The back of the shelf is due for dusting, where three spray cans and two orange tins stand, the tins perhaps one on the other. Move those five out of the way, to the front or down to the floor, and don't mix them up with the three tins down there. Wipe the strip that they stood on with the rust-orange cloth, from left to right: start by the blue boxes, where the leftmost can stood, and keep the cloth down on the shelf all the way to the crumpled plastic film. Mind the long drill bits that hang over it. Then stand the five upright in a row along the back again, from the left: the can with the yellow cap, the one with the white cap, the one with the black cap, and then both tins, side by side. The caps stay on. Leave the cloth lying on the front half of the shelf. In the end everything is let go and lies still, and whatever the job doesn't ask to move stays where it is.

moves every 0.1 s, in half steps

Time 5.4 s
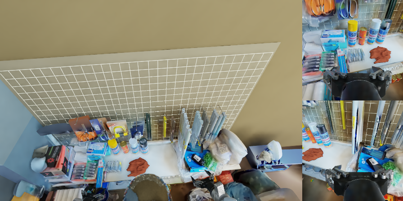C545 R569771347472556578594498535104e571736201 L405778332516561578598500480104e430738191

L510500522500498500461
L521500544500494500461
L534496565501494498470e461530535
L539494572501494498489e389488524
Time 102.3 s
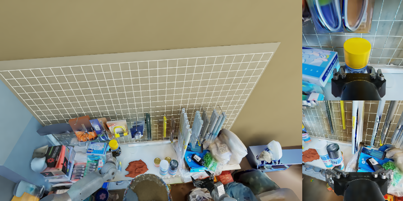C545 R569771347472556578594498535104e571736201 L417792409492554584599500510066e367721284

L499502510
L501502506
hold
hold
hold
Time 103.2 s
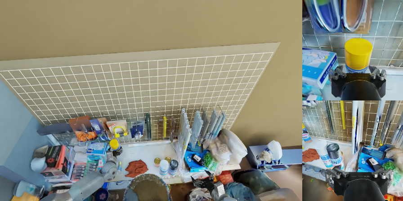C545 R569771347472556578594498535104e571736201 L418792410491553584599499510085e367722285

hold
hold
hold
L502498478
L503492459
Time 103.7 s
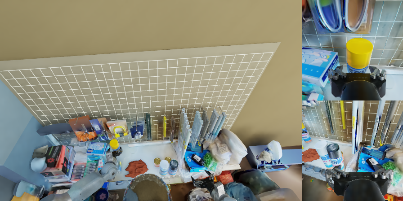C545 R569771347472556578594498535104e571736201 L417792408491553584599500511086e366721283

L512490439
L516486430
L517490442
L535494451498510499500
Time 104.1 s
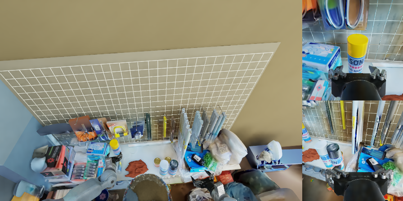C545 R569771347472556578594498535104e571736201 L420789396492553584600500510086e364718278

L551496454500514500500
L561498449499516502500e498506477
L541500466499510502500e501510483
L540500476500512500500
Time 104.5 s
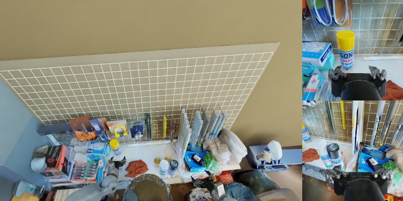C545 R569771347472556578594498535104e571736201 L429789388499553584600500501086e363718275

L555500478502516501500
L571506468499520502500
L553506477498514499500
L552502478500514500500
